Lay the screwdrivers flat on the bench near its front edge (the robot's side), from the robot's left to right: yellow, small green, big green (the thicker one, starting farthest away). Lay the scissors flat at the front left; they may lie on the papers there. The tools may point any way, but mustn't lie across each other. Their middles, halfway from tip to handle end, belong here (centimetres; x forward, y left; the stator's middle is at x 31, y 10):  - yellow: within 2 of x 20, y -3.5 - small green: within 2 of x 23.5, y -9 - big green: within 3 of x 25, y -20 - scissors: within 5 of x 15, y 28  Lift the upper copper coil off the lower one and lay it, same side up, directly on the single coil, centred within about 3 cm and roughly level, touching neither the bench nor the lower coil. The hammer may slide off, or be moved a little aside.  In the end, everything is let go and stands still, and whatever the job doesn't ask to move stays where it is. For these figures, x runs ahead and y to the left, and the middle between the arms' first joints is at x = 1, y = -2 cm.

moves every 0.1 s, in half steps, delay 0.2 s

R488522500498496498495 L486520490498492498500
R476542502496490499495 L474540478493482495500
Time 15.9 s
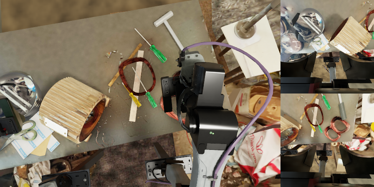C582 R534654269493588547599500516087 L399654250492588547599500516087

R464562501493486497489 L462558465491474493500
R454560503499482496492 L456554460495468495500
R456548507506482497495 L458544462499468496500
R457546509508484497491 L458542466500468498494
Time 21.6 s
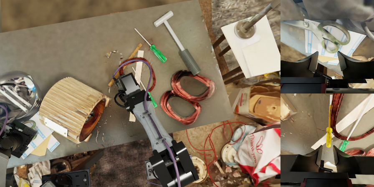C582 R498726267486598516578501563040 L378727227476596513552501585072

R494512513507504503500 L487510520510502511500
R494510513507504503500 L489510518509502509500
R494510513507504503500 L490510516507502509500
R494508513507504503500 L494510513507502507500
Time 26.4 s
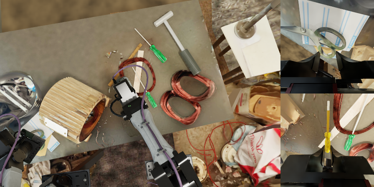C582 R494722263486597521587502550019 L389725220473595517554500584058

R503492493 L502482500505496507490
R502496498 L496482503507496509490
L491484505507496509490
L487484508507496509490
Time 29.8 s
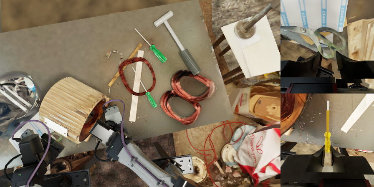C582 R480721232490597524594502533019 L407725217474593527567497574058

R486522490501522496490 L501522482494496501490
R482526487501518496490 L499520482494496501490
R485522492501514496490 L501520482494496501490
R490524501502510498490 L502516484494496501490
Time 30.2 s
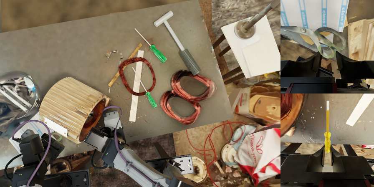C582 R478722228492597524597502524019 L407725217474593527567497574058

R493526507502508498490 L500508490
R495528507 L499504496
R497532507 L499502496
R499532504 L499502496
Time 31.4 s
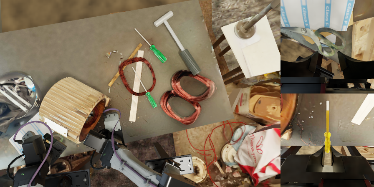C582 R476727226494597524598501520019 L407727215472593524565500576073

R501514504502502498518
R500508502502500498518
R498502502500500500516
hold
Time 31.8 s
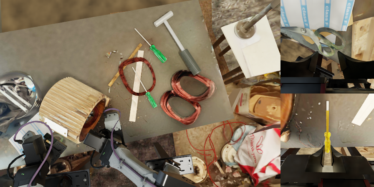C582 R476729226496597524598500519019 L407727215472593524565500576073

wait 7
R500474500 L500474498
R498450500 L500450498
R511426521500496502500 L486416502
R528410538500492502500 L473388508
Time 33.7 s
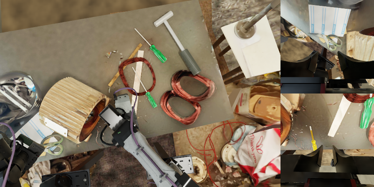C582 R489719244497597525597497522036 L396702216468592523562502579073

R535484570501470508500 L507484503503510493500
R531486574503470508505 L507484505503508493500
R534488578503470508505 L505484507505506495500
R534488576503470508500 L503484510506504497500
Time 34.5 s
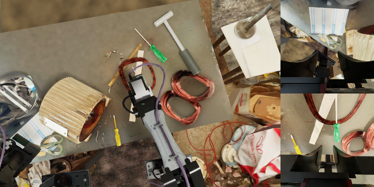C582 R508719263495598521593497536040 L394698216472593523565501576073

R513490543503484508500
R506490538503484508500
R501490530503486508500
R500488526503488508500
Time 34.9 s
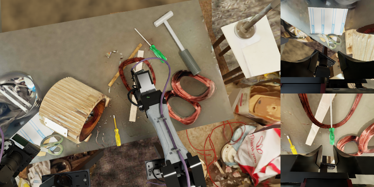C582 R511719269493598520591498542040 L394698216473593524566500575073

R500490524503490508500
R500490524503490508500
R500490524503492508500
R499490522503492508500
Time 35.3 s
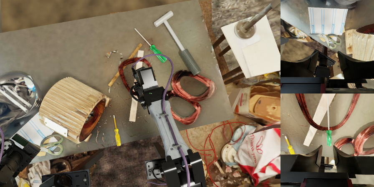C582 R513719271492597521589498545040 L394698216473593524566500575073

R497490519503492508500
R494490515503494506500
R492490511501494506500
R490490512501494508500
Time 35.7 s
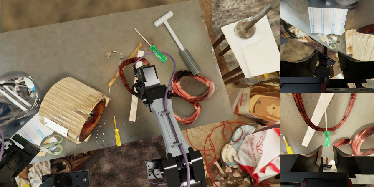C582 R514719273491597521589498546040 L394698216473593524566500575073

R489490510501494508500
R491492507501496506500
R493492507501496506500
R496496503
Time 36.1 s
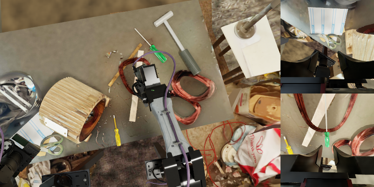C582 R514718274490597521588499547040 L394698216473593524566500575073

hold
hold
hold
hold
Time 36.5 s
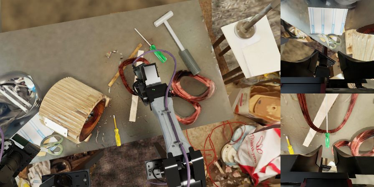C582 R513717275488597522587500549040 L394698216473593524566500575073

hold
R503518493
R504534487500498498500
R506550483
R506562483
R503558493
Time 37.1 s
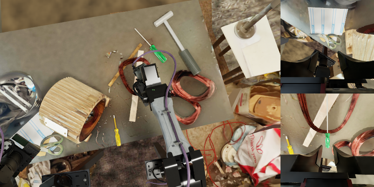C582 R513719274487597521587501549040 L394698216473593524566500575073

R500554502
R501540504
R501530504
R500520502
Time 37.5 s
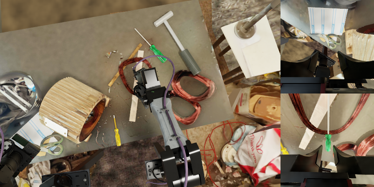C582 R514727272488597519587501549040 L394698216473593524566500575073

R500516500
R501516496
R503516493
R503514493
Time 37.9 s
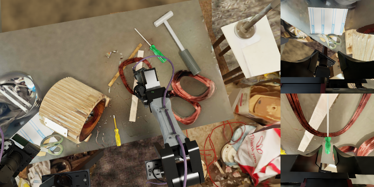C582 R513728273487597521587501549040 L394698216473593524566500575073

R502506498
R500502500502500500460
R500500500502500500460
R502500500500500500478
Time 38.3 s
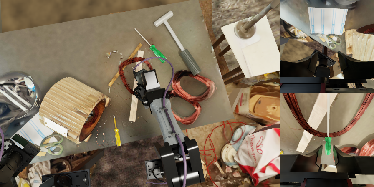C582 R514730273488597521587501549031 L394698216473593524566500575073

R500500498500500500480
R500500498500500500480
R500500498500500500480
R499482494
R499466492
R497448480
R496432470
R496436474
R495450483
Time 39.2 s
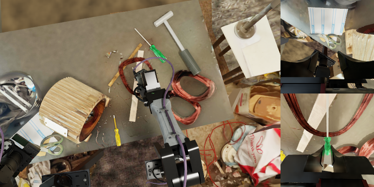C582 R514728272488597521587500550022 L394698216473593524566500575073

R498472486
R499478490
R497478494
R497478494
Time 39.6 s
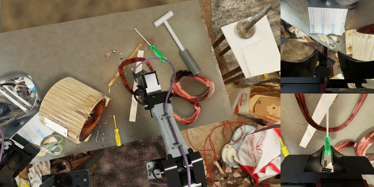C582 R514724270487597522586500550022 L394698216473593524566500575073

R496478499
R497480505
R498482510
R498488510
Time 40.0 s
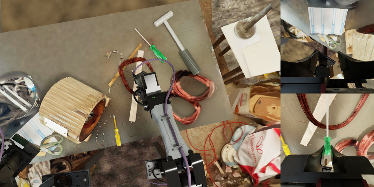C582 R514723268488597520587501550022 L394698216473593524566500575073

R499494508
hold
hold
hold
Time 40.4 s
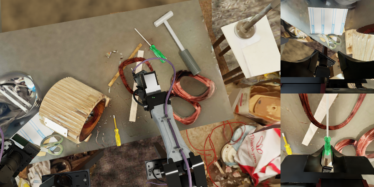C582 R513721269487597521587501549022 L394698216473593524566500575073

R487500480500504500490
R473500458500510500490
R462504433500516500490
R463514413496520499490
R466522408493526497490
R468522412493528497490
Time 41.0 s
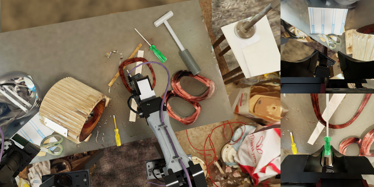C582 R507719264486596524588501548022 L394698216473593524566500575073

R470522411493530497490
R472520411495532497490
R488520437495526495490
R490522437495526495490
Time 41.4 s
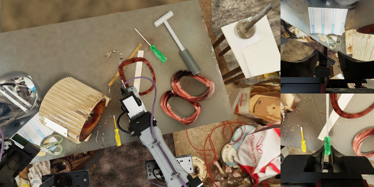C582 R498719251487596525591502541022 L394698216473593524566500575073

R488524433495528493490
R483524426495526493490
R491520441495522495490
R503530455495524493490
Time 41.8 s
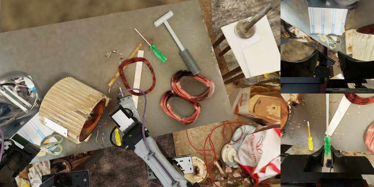C582 R493719243489596526594502533022 L394698216473593524566500575073

R510538462497522490490
R508542460497518490490
R510538470497514490490
R514540484497512492490
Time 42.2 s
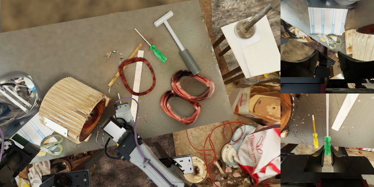C582 R488720234490596525597503526022 L394698216473593524566500575073

R519542491499508492490
R521548491499506490490
R515548494499504492490
R512546496499502492490
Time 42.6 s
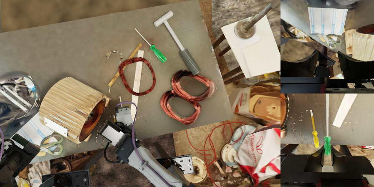C582 R488722231492596525598503521022 L394698216473593524566500575073

R512544498499502492490
R512542498499500492490
R512538498499500494490
R514536498499500494490
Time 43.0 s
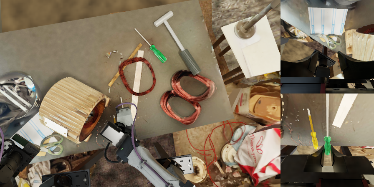C582 R488725231492597525598503521022 L394698216473593524566500575073

R516532496499500492490
R516530496499500492490
R516530496499500492490
R516530496499500492490
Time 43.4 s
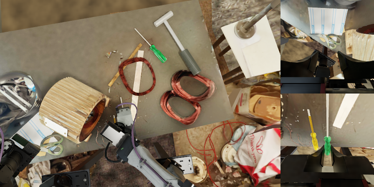C582 R488726231492596525598503521022 L394698216473593524566500575073

R514524496499500492518
R508514501499500496518
R500504502502500500516
hold
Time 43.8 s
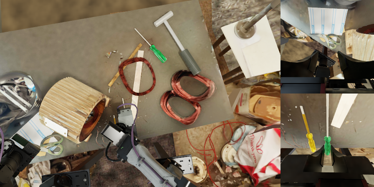C582 R490729231495597524598500520022 L394698216473593524566500575073

R504502499
hold
hold
hold
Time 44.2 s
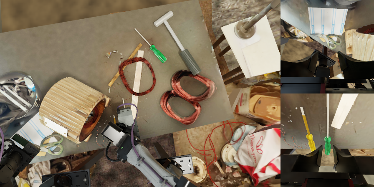C582 R490729231495597525598500520039 L394698216473593524566500575073

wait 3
R502472498
R502446498
R506418523500496500500
R510396551503494504500
R519416574503488504500
R533448574500484500500
R535474570496476499500
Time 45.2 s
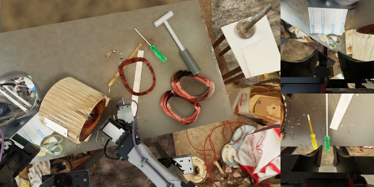C582 R490720237494596527598500520039 L394698216473593524566500575073

R519484546496478501500
R510486553497476505500
R506484566499474506500
R509482586499476508500
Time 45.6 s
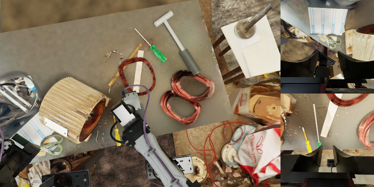C582 R497717247496596528597497523039 L394698216473593524566500575073

R501482571501480510500
R499482571506478511506
R500482579506476511506
R505482598506476511500
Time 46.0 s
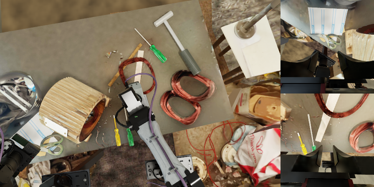C582 R502718256496597525596496529039 L394698216473593524566500575073

R498482583508480511500
R498482579508478513500
R500480581508478513500
R507482600508478513500
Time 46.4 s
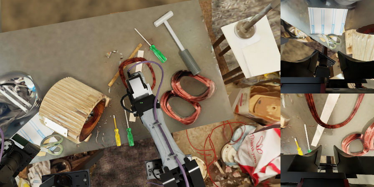C582 R505718266494597525594497534044 L394698216473593524566500575073

R502482581508482511500
R502484579508480511500
R502484583506478511500
R509484598506478511500
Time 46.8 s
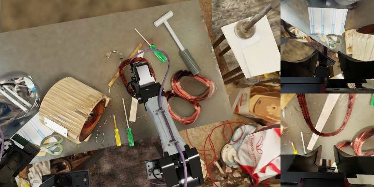C582 R509717278491596526591498541044 L394698216473593524566500575073

R507486574503482510500
R508486566501480510505
R508488568501478510505
R515488585501478510500
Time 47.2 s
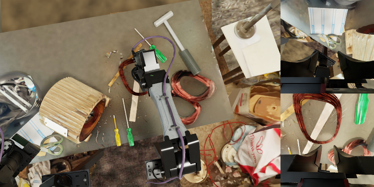C582 R512717291488595528589497546045 L394698216473593524566500575073

R512490563501482510500
R511490559499482508500
R511490561497480509500
R514492579500480510500
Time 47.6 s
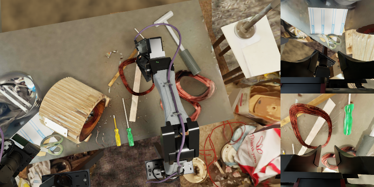C582 R515716303485594530586497552048 L394698216473593524566500575073

R513494559500484510500
R511496545497484509500
R506496538495482509500
R503494544498482510500
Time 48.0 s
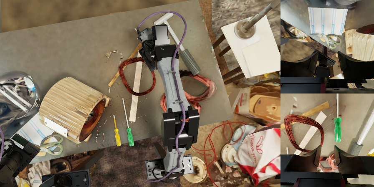C582 R519716314483594530583497556048 L394698216473593524566500575073

R506496540498486510500
R506498529495488509500
R503498518495490509500
R498500514495490509500
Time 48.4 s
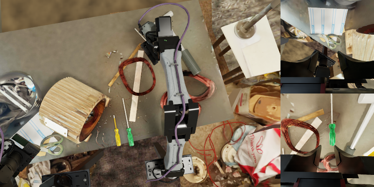C582 R521715322482594530580496560048 L394698216473593524566500575073

R498500510495490509500
R498498514496492511500
R500500514496492511500
R500500516498492510500
